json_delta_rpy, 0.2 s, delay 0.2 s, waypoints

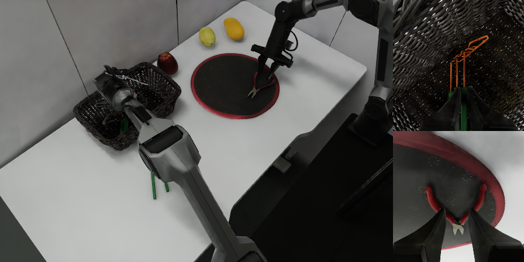R 351 -255 39, -7 35 -94, -99 -16 1, 29. L 553 181 52, 25 -22 -94, -65 -76 1, 7. Camera -14 451 839, 38 -39 -84, -71 -71 1

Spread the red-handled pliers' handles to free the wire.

{"right": {"position": {"x": 0.1, "y": -0.6, "z": 3.7}, "rotation": {"roll": -0.3, "pitch": -0.1, "yaw": 0.1}, "grip": 0.71}, "left": {"position": {"x": 0.5, "y": -2.0, "z": -18.0}, "rotation": {"roll": -0.2, "pitch": 0.0, "yaw": 0.3}, "grip": 0.00}}
